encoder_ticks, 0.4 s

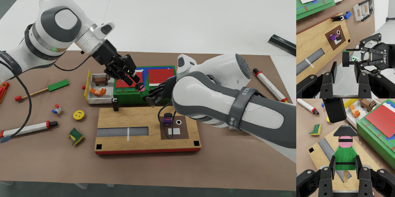R joints 32 -19 9 -140 53 153 -53, 404 3 262, 24 66 -71, 84 -51 -19, 36. L joints -1 -7 -23 -113 -48 101 14, 435 60 309, -25 -66 -71, -25 -67 70, 38. Camera -2 -10 827, 57 2 -82, 4 -100 0
2408,1834,2154,460,2651,3789,1444,36,2041,1972,1790,761,1502,3199,2210,38

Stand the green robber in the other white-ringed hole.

2408,1834,2154,460,2651,3789,1444,0,2037,1979,1769,745,1495,3231,2208,38
